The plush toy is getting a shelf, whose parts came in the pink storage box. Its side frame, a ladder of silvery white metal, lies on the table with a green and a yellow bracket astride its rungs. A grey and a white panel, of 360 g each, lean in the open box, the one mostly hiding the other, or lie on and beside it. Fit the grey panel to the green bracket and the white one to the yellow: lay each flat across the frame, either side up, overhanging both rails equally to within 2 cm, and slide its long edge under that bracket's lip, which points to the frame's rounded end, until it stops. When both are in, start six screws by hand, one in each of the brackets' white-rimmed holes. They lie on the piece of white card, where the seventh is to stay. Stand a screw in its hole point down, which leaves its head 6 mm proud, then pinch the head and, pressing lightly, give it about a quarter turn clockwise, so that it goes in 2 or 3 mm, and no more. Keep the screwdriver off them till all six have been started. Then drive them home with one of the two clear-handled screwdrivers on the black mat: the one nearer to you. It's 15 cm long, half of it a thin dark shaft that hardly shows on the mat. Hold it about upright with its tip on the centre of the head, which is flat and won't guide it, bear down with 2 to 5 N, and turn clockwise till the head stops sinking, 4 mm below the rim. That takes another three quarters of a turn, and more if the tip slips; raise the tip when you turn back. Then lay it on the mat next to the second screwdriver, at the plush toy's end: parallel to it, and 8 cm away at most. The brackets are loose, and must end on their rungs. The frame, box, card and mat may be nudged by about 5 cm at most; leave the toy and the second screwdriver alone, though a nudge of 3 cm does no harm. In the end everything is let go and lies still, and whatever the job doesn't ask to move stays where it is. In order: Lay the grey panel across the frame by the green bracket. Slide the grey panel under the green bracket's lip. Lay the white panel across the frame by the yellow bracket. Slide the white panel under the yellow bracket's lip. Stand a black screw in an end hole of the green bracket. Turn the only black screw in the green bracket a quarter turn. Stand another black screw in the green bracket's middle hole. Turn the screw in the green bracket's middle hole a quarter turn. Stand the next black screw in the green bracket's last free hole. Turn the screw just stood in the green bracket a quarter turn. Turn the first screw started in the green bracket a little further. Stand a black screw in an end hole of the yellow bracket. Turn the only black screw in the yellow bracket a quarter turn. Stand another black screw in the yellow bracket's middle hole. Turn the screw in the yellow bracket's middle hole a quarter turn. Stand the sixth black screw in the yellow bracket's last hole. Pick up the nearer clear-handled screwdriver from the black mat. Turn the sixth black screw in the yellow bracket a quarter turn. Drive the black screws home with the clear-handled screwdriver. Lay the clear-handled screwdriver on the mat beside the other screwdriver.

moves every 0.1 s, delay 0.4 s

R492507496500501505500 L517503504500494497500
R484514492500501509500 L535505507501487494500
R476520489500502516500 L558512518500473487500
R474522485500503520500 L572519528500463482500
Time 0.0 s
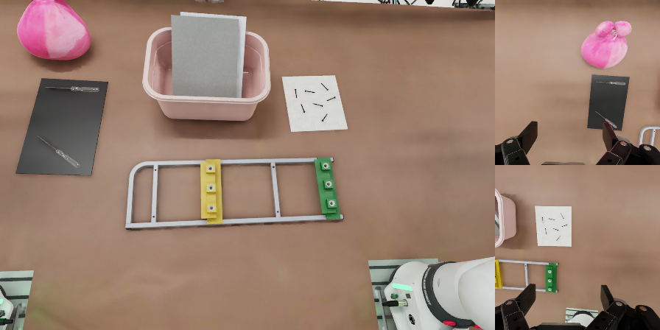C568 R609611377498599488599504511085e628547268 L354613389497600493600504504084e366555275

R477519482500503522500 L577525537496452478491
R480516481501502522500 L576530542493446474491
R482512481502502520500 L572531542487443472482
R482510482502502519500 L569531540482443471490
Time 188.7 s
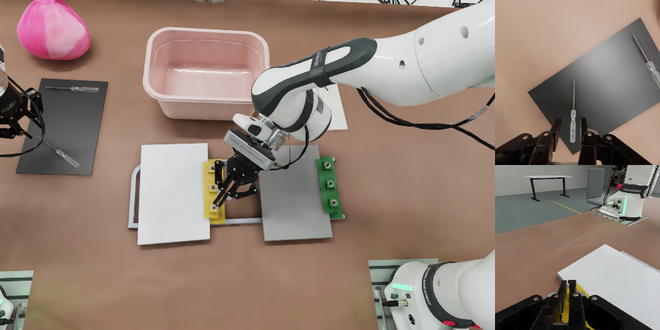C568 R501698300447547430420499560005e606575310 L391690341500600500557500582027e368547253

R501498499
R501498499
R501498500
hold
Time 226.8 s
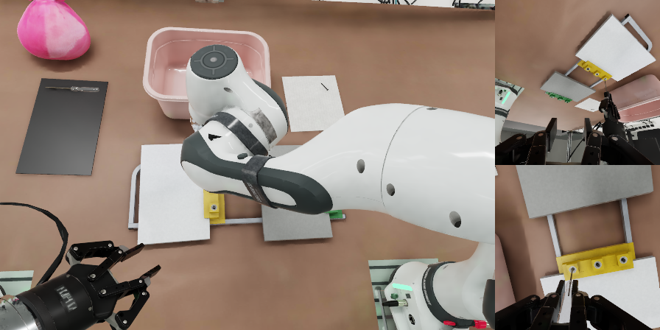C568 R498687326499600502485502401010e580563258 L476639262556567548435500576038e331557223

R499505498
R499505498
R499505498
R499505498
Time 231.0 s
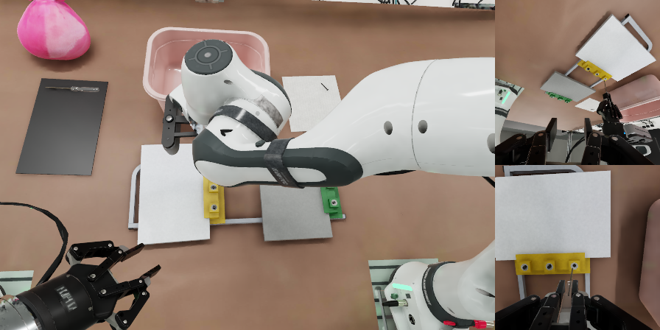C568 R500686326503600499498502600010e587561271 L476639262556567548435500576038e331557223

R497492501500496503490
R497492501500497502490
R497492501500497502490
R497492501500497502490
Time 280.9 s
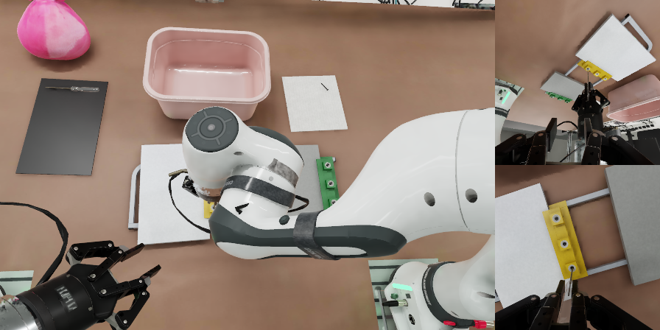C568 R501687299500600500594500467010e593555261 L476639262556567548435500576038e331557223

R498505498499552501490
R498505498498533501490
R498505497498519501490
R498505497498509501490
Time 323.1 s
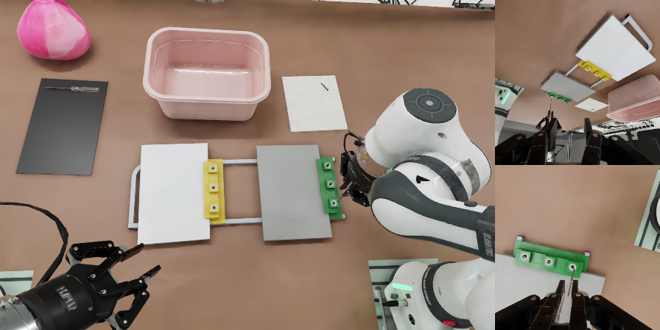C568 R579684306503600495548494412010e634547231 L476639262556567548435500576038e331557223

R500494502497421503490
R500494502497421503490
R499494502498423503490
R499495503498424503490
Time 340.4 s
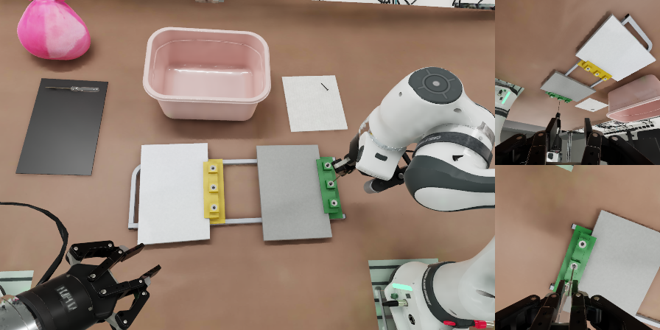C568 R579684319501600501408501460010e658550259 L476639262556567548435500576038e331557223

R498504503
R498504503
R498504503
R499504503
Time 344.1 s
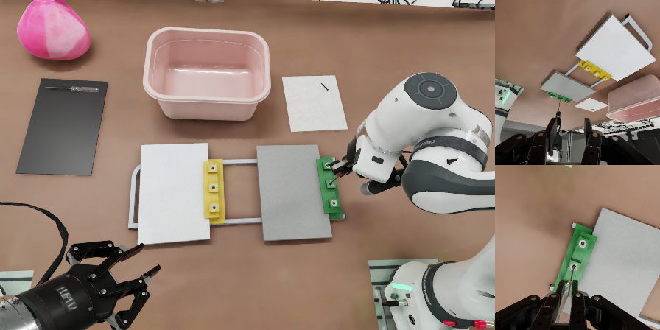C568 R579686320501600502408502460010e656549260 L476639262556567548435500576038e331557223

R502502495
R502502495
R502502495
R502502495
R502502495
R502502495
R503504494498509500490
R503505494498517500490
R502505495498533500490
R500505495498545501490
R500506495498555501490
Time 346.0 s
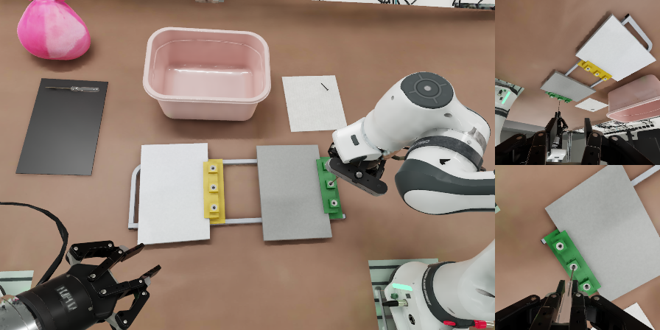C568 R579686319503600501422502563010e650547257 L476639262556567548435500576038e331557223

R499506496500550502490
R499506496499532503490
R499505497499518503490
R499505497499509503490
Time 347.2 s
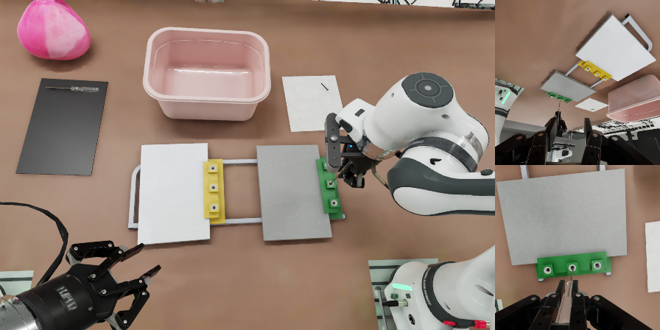C568 R579686319502600499505501600010e644546253 L476639262556567548435500576038e331557223

R501505497
R501505497
R504504496499507500490
R506504496499514500490
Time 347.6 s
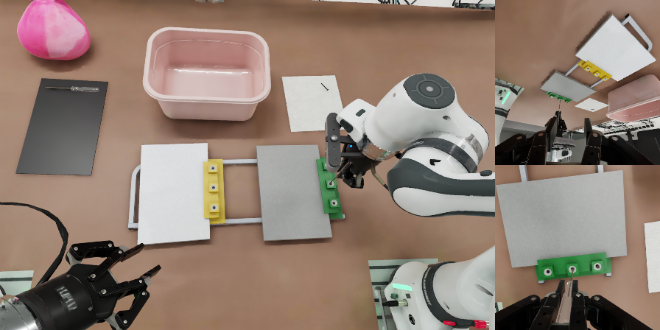C568 R579687319501600499506500600010e644546253 L476639262556567548435500576038e331557223

R505505495499531499490
R503505495499544499490
R503506495499552499490
R503506495498555499490
R502506495498555499490
R502506495498555499490
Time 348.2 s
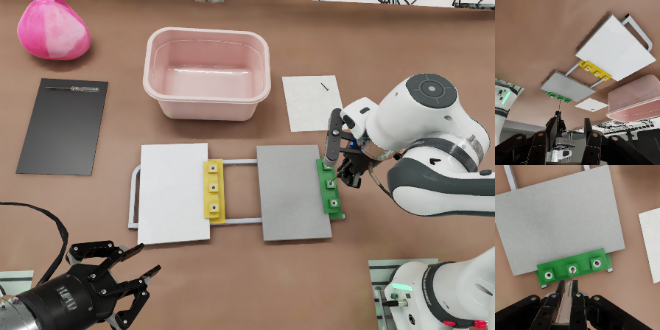C568 R579687319499600499532501595010e643546252 L476639262556567548435500576038e331557223

R502505495498555499490
R501505495498555499490
R501505495498550499490
R501505495499545499490
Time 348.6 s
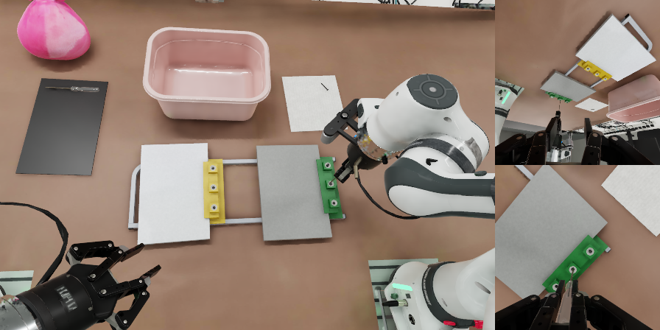C568 R579687319499600499575501567010e641545250 L476639262556567548435500576038e331557223

R501505495499529499490
R501505495499516499490
R501504496498507499490
R501504496498503499490
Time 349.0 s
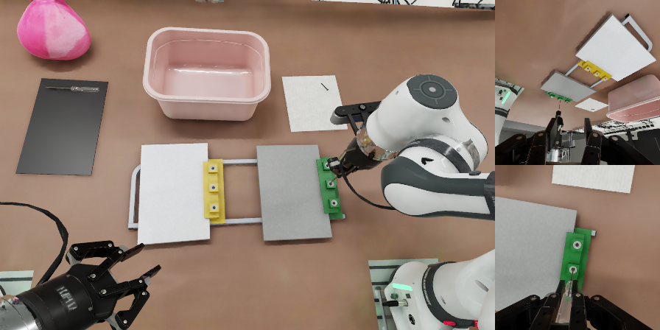C568 R579687318498600500599502516010e638545249 L476639262556567548435500576038e331557223

R501504496
R501504496
R501504496
R501504496
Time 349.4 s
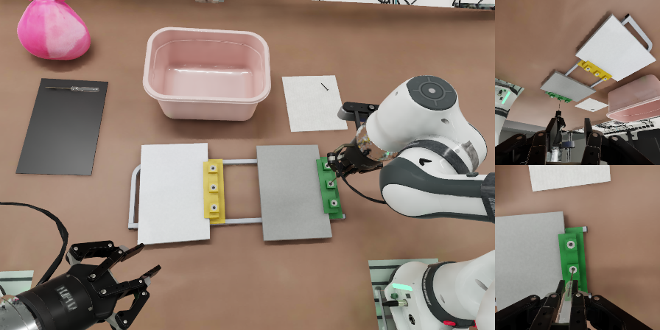C568 R579687318498600500600502497010e637545248 L476639262556567548435500576038e331557223

R501504496
R501504496
R501504496
R501504496
R501504496
R502504495499508499490
R502505494499516499490
R501505494498532499490
R501505494498544499490
R501505495498558499490
R501505495498566499490
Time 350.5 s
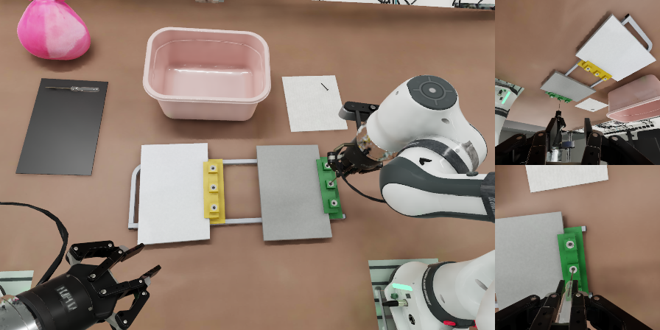C568 R579687318498600500600502492010e637545248 L476639262556567548435500576038e331557223

R501505496498571499490
R502504496498573499490
R502504497498563499490
R502504497498552499490
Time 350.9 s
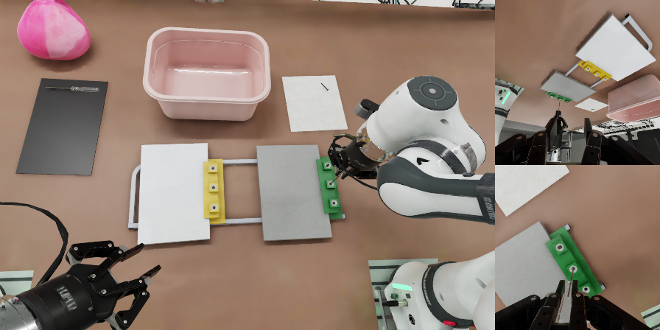C568 R579687318498600500584502446010e635545246 L476639262556567548435500576038e331557223

R503504496498532499490
R503503496498517499490
R503503495498507499490
R503503495498503499490
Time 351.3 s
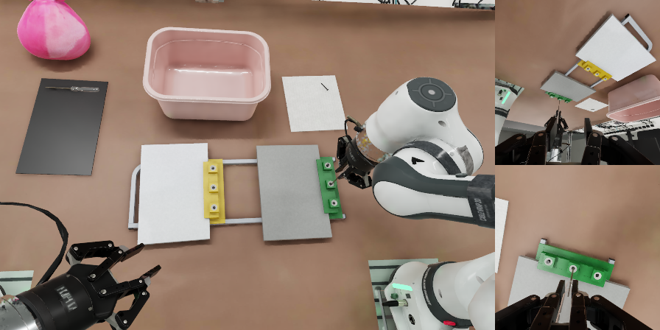C568 R578688318498600501527502404010e632545244 L476639262556567548435500576038e331557223

R503503495
R503503495
R503503495
R503503495
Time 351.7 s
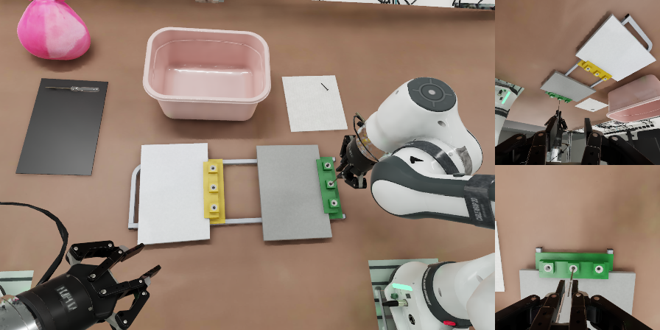C568 R578688318498600502507502400010e631545244 L476639262556567548435500576038e331557223

R503503495
R503503495
R503503495
R503503495
R503503495
R502495497
R501487498499499499490
R501483500
R500478501
R500477501
R500475502
R499476505501483500490
R499477507502466500490
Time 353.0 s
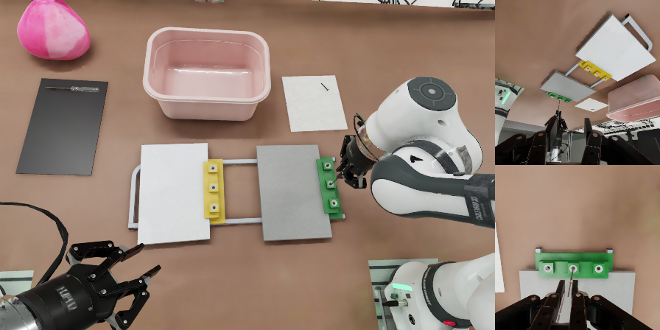C568 R578688318498600501506501400010e631545243 L476639262556567548435500576038e331557223

R499479509502446500490
R500481510502433499490
R500482510502425499490
R500483510502422499490
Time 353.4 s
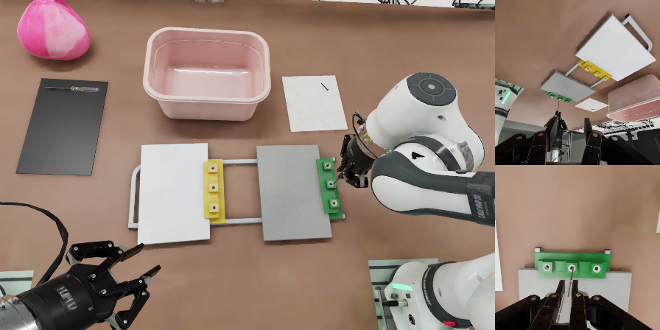C568 R578686318499600500513500401010e632545243 L476639262556567548435500576038e331557223

R500484511502421498490
R500485511502420498490
R500486512502420498490
R501487512502420498490
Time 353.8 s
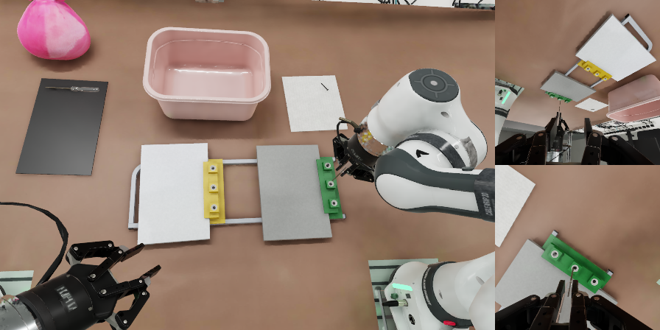C568 R579685319498600500577501437010e635545245 L476639262556567548435500576038e331557223

R501487513502420498490
R501488513502420498490e512501507
R500488514502420498490e511501507
R501488515502420498490
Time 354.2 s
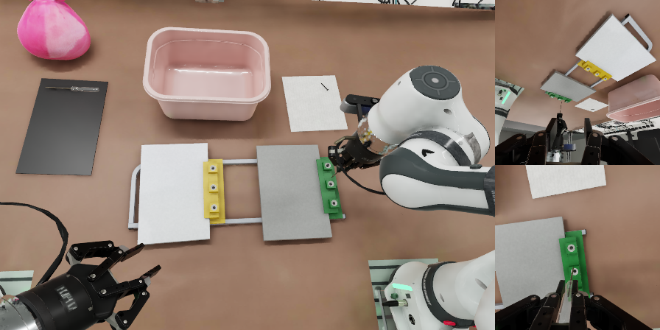C568 R579684321498600500600502503010e638545247 L476639262556567548435500576038e331557223

R501488516502419498490
R500489516502419498490
R500489516502419497490
R500490517502419497490
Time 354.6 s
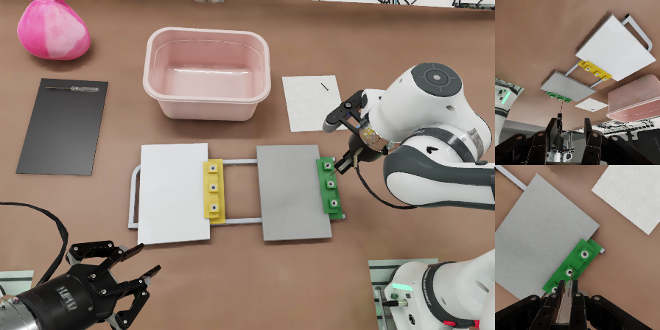C568 R579684322498600499560502580010e641545250 L476639262556567548435500576038e331557223

R500490517502420497490
R500491518502420497490
R500491518502422497490
R500491518502424497490
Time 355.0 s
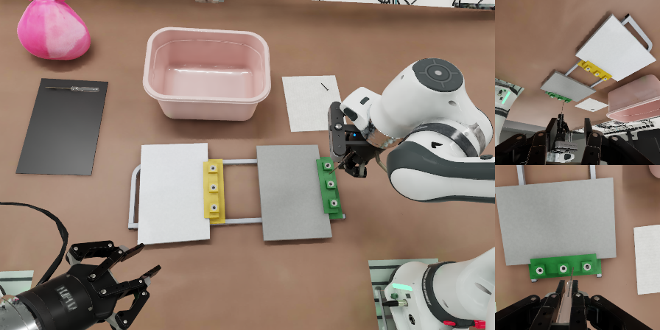C568 R579684324498600499492500600010e643546253 L476639262556567548435500576038e331557223

R500491518502431497490
R500492517502437497490
R501492517502446497490
R501493516502452497490
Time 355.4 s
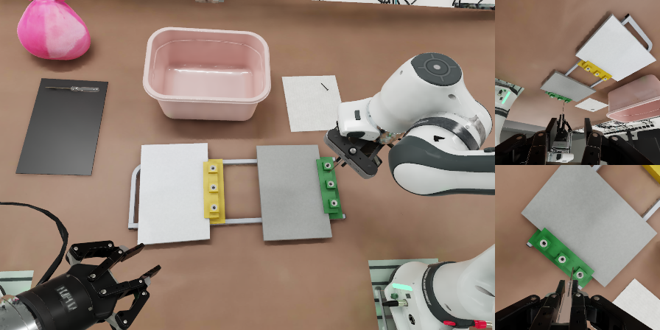C568 R578684327498600500423499563010e645546256 L476639262556567548435500576038e331557223

R502493516502465497490
R502493515502475497490
R503495514501485496490
R503497512501491496490
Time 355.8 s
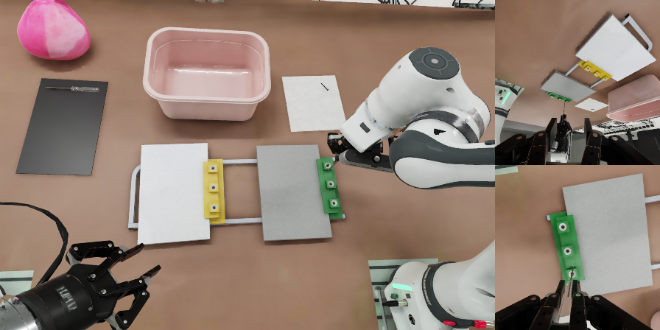C568 R577684329497600500400497501010e647547260 L476639262556567548435500576038e331557223

R504498512501494496490
R504498511501495497490
R503497512502495497490
R502495512502495498490
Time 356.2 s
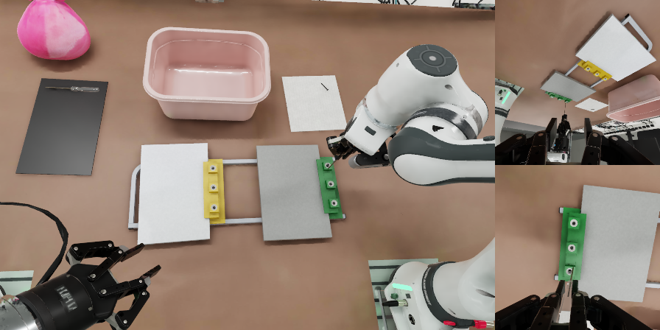C568 R577684330497600500401497485010e647547261 L476639262556567548435500576038e331557223

R501494512502496499490
R501493512502496499490
R501493512502496499490
R501493512502496499490
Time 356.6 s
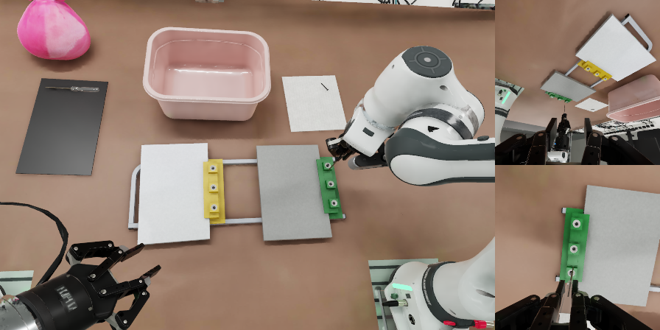C568 R578685330499600499401499483010e645547262 L476639262556567548435500576038e331557223

R501493510501496499490
R501495506
R502497502
R501498499
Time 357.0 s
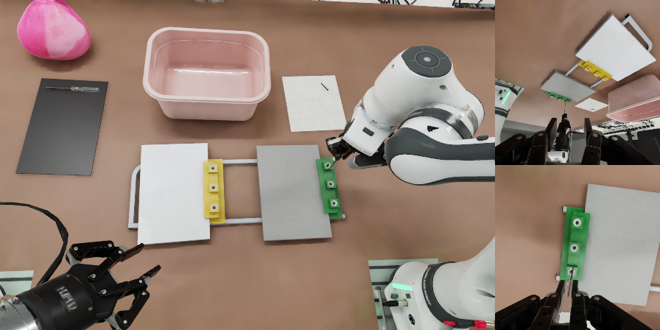C568 R578685331499600500402499482010e645547263 L476639262556567548435500576038e331557223

R501499498
R501500498
hold
hold
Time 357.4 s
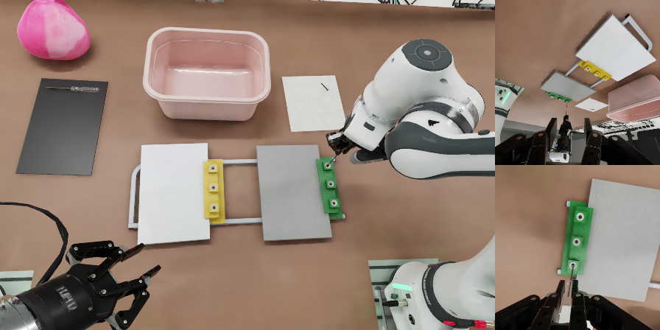C568 R578684333500600501402500479010e645547263 L476639262556567548435500576038e331557223

hold
R500502499
R500504500
R500506500
R499507500
R499507499
R498506499
R498506500
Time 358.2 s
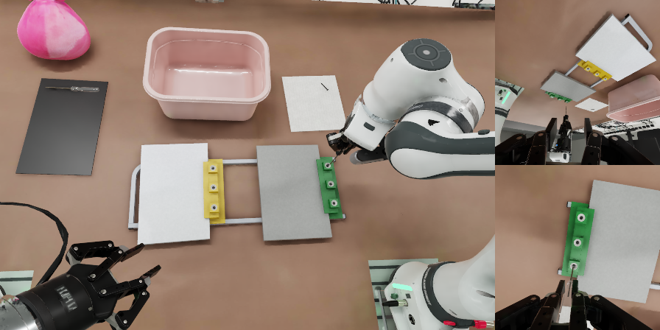C568 R578684333500600501402500479010e645547263 L476639262556567548435500576038e331557223

R498506500
R498505500
R498505500
R499504499
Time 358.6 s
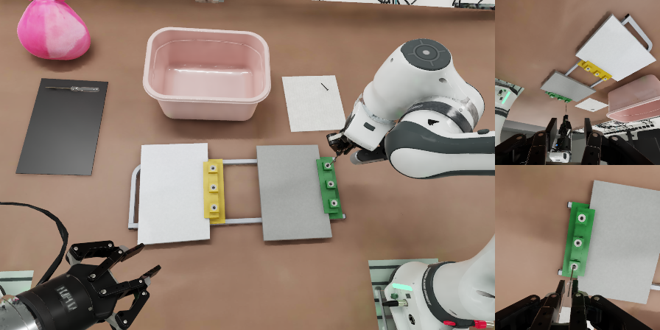C568 R578684333500600500402501479010e645547264 L476639262556567548435500576038e331557223

R499503498
R499501498
R499500498
R499499498
R499499498
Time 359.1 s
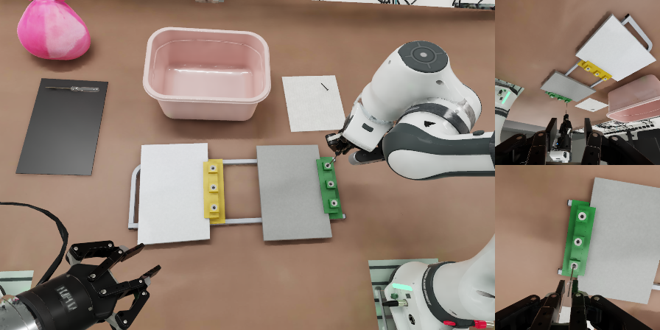C568 R578685333501600501402501479010e644547264 L476639262556567548435500576038e331557223

R499499498
hold
hold
hold
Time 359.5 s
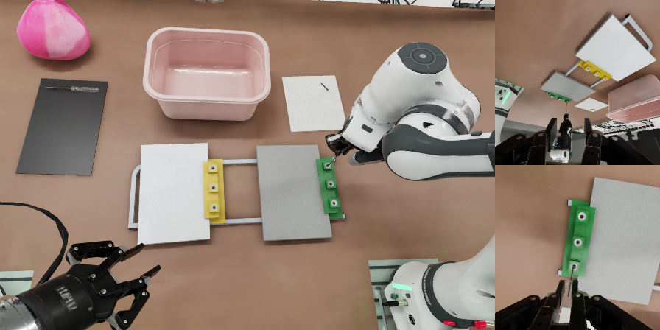C568 R578686333501600501402501479010e643547264 L476639262556567548435500576038e331557223

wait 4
R499500500
hold
R499501500
R500502499
R500502499
R501503498
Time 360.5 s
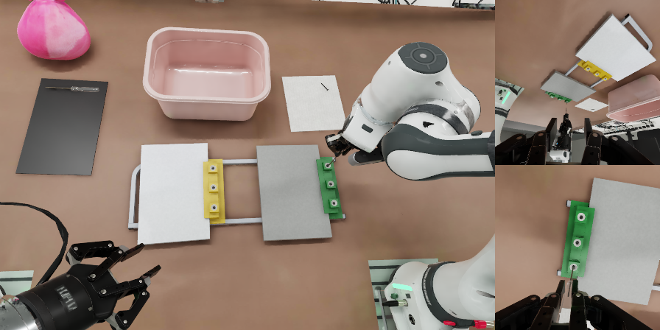C568 R578686333500600501402500479010e643547264 L476639262556567548435500576038e331557223

R501503498
R501503497500500499490
R502503497
R502503497
R502503497
R502503497
R502503497
R502503497
R502503497
R502503497
R502503497
R502503497
R502503498
R502503498
R502503498
R502503498
R502503498
R503504499500509499490
R504505500500517499490
R504505500499534499490
R504505500499547499490
R505505499499557498490
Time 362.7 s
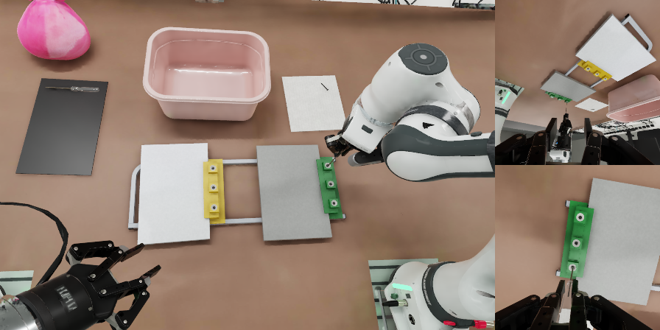C568 R578686333500600501402500480010e643547264 L476639262556567548435500576038e331557223

R504505502500562498490
R503503505500565498490
R503503506500566498490
R503504506500566498490
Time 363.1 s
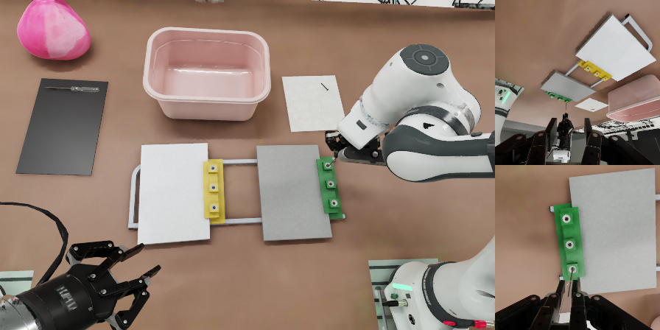C568 R578686332499600499401499513010e643547263 L476639262556567548435500576038e331557223

R502503508501566498490
R501501508501566498490
R500501508501566499490
R499500508501558499490
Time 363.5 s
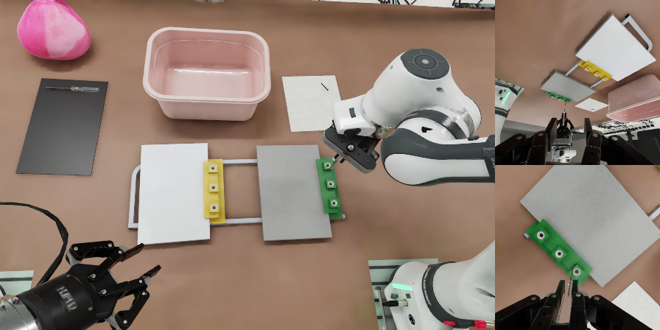C568 R579687330500600498429501571010e641546261 L476639262556567548435500576038e331557223

R499500509501551499490
R499499510501533499490
R499499510501519500490
R498499511501510500490
